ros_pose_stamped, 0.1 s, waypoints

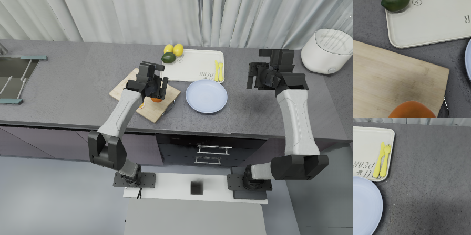R 345 -266 217, 74 1 -68, 1 -100 0, 73. L 369 173 109, 67 -19 -72, -26 -97 1, 64. Camera -185 45 861, 49 3 -87, 3 -100 -2
right_pose: {position: {x: 0.3448, y: -0.2660, z: 0.2168}, orientation: {x: -0.915, y: -0.002, z: -0.403, w: 0.003}}
right_gripper: {position: 0.0733}
left_pose: {position: {x: 0.3695, y: 0.1731, z: 0.1090}, orientation: {x: 0.920, y: -0.118, z: 0.371, w: 0.054}}
left_gripper: {position: 0.0643}

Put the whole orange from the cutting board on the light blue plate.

right_pose: {position: {x: 0.3448, y: -0.2659, z: 0.2165}, orientation: {x: -0.916, y: -0.002, z: -0.402, w: 0.003}}
left_pose: {position: {x: 0.3695, y: 0.1737, z: 0.1131}, orientation: {x: 0.916, y: -0.112, z: 0.382, w: 0.051}}
left_gripper: {position: 0.0237}
